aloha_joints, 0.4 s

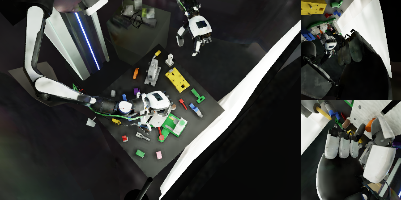R joints -18 -81 90 -103 34 4, 507 -53 60, -24 10 -97, -32 -95 -2, 17, tips 38 95 67, 39 52 73, 22 74 5, 36 74 -9, 47 74 -25. L joints 72 -33 52 -17 -64 31, 416 241 146, 9 -88 -46, 98 -1 22, 62, tips 43 -116 77, 41 -27 81, 28 -73 16, 41 -70 3, 56 -67 -11. Camera 691 -271 1244, -19 19 -96, 70 71 0
[1.263, -0.580, 0.911, -0.290, -1.117, 0.543, 0.65, 0.043, -0.116, 0.077, 0.041, -0.027, 0.081, 0.028, -0.073, 0.016, 0.041, -0.070, 0.003, 0.056, -0.067, -0.011, -0.319, -1.421, 1.567, -1.799, 0.598, 0.076, 0.18, 0.038, 0.095, 0.067, 0.039, 0.052, 0.073, 0.022, 0.074, 0.005, 0.036, 0.074, -0.009, 0.047, 0.074, -0.025]

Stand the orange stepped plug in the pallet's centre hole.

[1.263, -0.580, 0.911, -0.290, -1.117, 0.543, 0.62, 0.043, -0.116, 0.077, 0.041, -0.026, 0.081, 0.028, -0.073, 0.016, 0.041, -0.070, 0.003, 0.056, -0.067, -0.011, -0.351, -1.439, 1.588, -1.746, 0.596, 0.017, 0.00, 0.038, 0.095, 0.067, 0.039, 0.052, 0.073, 0.022, 0.074, 0.005, 0.036, 0.074, -0.009, 0.047, 0.074, -0.025]
